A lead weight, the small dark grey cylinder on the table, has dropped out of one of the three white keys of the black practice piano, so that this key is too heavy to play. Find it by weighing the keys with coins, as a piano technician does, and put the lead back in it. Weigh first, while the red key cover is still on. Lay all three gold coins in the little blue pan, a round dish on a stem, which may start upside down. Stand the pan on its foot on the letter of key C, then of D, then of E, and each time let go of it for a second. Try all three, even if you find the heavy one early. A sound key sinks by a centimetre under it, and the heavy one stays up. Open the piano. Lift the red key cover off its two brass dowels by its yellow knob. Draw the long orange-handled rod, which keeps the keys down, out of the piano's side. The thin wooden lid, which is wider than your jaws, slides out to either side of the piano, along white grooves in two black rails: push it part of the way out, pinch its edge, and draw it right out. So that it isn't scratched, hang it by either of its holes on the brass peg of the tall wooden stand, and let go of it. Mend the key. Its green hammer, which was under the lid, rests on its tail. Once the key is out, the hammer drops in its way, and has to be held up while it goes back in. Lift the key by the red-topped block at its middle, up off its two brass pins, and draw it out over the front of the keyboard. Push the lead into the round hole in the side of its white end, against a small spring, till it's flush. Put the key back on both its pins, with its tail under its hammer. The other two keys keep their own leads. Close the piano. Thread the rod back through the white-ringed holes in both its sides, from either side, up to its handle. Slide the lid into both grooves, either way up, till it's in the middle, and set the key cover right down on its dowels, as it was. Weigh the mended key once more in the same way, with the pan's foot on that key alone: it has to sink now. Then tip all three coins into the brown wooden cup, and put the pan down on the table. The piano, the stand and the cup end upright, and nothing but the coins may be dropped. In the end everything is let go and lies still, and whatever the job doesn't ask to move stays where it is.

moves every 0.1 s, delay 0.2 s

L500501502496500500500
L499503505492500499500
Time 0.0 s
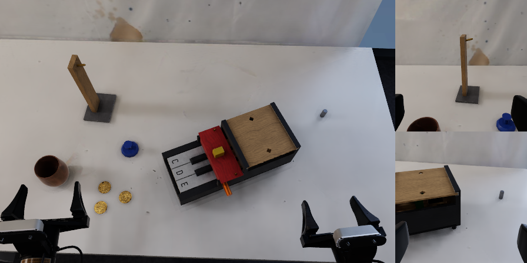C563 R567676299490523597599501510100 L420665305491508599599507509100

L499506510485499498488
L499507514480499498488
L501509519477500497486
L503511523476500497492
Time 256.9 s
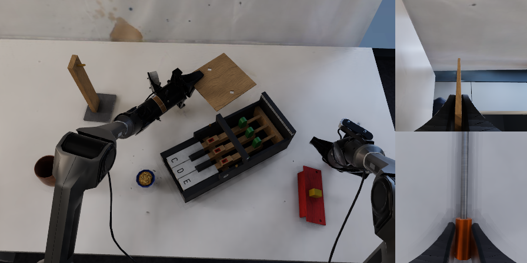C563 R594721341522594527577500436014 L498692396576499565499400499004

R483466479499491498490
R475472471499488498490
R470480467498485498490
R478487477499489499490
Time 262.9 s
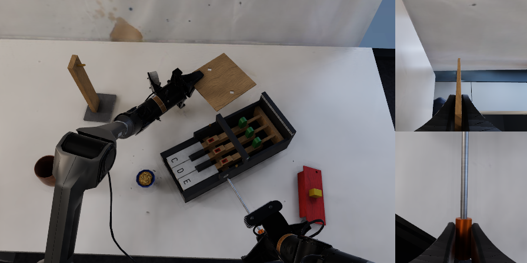C563 R535704286483593532588499548014 L498692396576499565499400499004

hold
R499499502
R498499503
R498500504
R498500505
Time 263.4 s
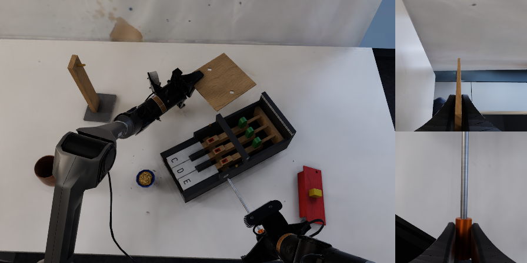C563 R535704286483593532588499548014 L498692396576499565499400499004

R498501506
R497501506
R497502505
R496502505
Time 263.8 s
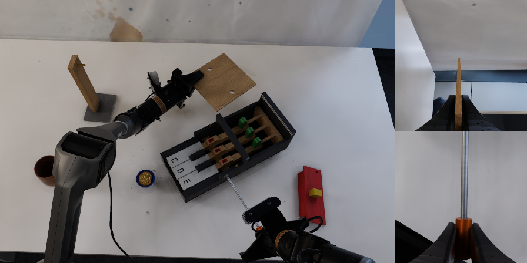C563 R534704288483593532588499548014 L498692396576499565499400499004

R497502505
R497502505
R498501503
hold
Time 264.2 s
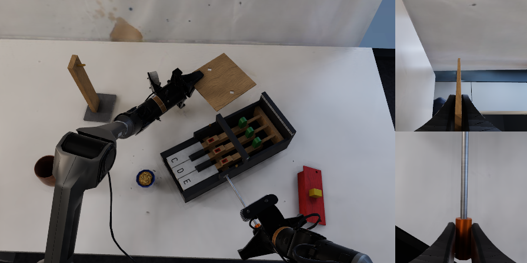C563 R533705289483593532588499548014 L498692396576499565499400499004

hold
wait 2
R495500508500500501509
R490500517
R487500523
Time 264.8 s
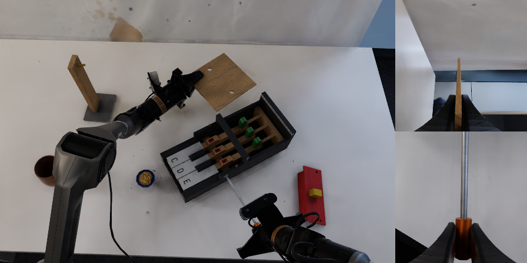C563 R533705290483593532588499548014 L498692396576499565499400499004

R485499525
R485500525
R485500525
R486500524
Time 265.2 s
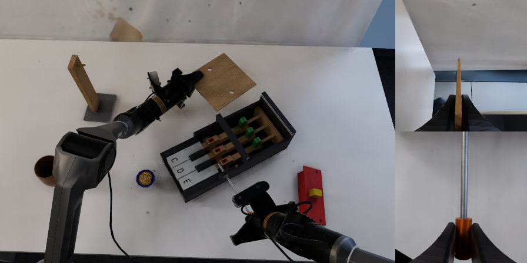C563 R529705297483593531588500548014 L498692396576499565499400499004

R486499524501499500500
R491499516
R492500514
R492500513
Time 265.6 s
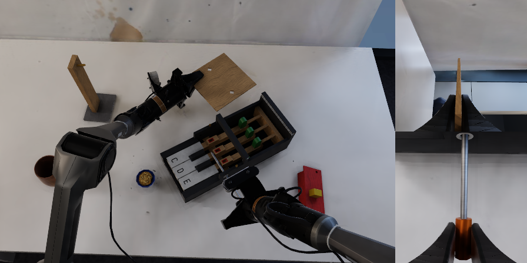C563 R524705306483593532588500548014 L498692396576499565499400499004

R492499514
R492499512
R494499510
R495500508
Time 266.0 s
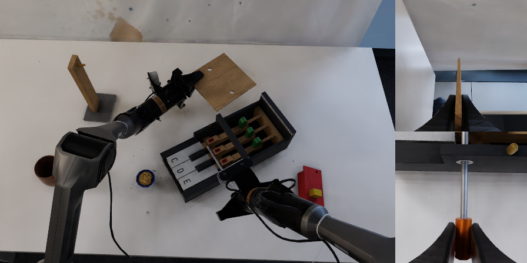C563 R522705310483593532587500549014 L498692396576499565499400499004

R497500505
R498500505
R497499505
R497499505
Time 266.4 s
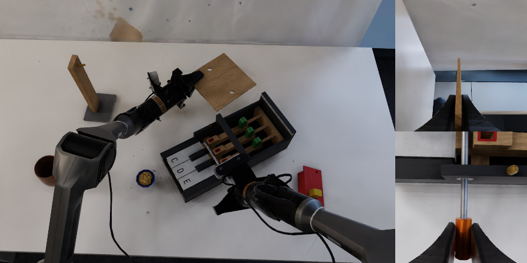C563 R520705313482593532587500549014 L498692396576499565499400499004

R498499504
R499500502
hold
hold
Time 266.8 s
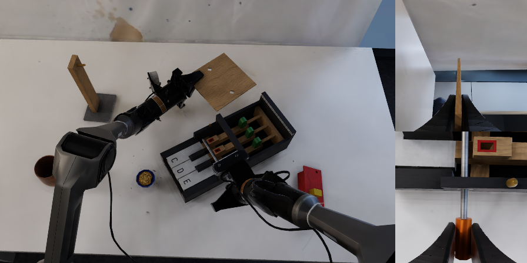C563 R519705315482593532587500549014 L498692396576499565499400499004

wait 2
R499499502499501500500
R498499504498502499500
R497499505
R497499505
